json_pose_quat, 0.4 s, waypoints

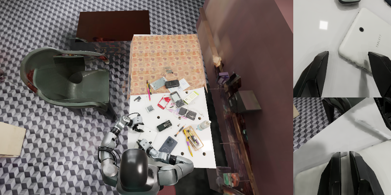R 196 13 18, 57 67 -48, 71 -69 -14, 10. L 293 -19 18, -20 -77 -60, -96 1 30, 52. Camera 70 -33 1122, 39 -1 -92, -1 -100 1
{"right": {"position": [0.196, 0.013, 0.018], "rotation": [0.252, -0.805, -0.299, -0.446], "gripper": 0.010}, "left": {"position": [0.293, -0.019, 0.018], "rotation": [0.397, 0.674, -0.589, 0.203], "gripper": 0.052}}

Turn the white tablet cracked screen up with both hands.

{"right": {"position": [0.182, 0.001, 0.014], "rotation": [0.267, -0.795, -0.335, -0.429], "gripper": 0.009}, "left": {"position": [0.302, -0.014, 0.020], "rotation": [0.388, 0.686, -0.579, 0.207]}}
